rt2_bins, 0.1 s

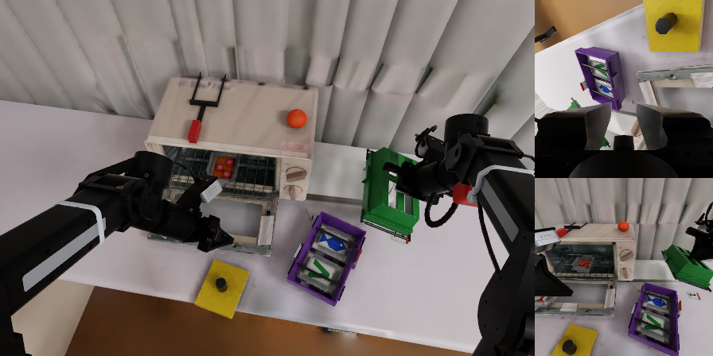R 463 -229 147, 31 26 -92, 11 95 31, 16. L 294 117 169, 14 -66 -74, 39 72 -57, 29. Camera 47 -2 793, 53 8 -84, 14 -99 0

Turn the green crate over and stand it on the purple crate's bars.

0 122 132 132 134 129 127 255 129 127 130 123 131 131 164
